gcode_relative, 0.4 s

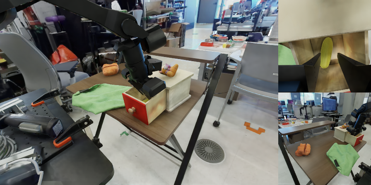R 503 -151 72, 23 -3 -97, -18 -98 -1, 37. Camera 211 -459 341, 55 65 -52, 73 -68 -8

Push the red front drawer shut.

G91 G1 X-41.4 Y0.3 Z46.3 A-2.3 B-12.7 C6.2 S18.6
